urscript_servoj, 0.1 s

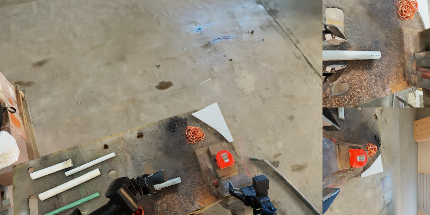R joints 22 -8 -25 -152 14 72 50, 355 -338 245, 79 19 -58, 24 -97 0, 107. L joints -16 28 -52 -118 -11 68 -41, 363 20 69, 23 -46 -86, -95 -30 -9, 49. Camera 80 -5 1337, 49 1 -87, 2 -100 0
servoj([0.3823, -0.1465, -0.4318, -2.6612, 0.2452, 1.2548, 0.8761]) # right
rq_move(0) # right
servoj([-0.2838, 0.4849, -0.8989, -2.0620, -0.1908, 1.1818, -0.7189]) # left
rq_move(137) # left

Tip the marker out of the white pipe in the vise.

servoj([-0.2463, 0.4705, -0.8953, -1.9605, -0.1861, 1.0816, -0.6771]) # left
rq_move(136) # left
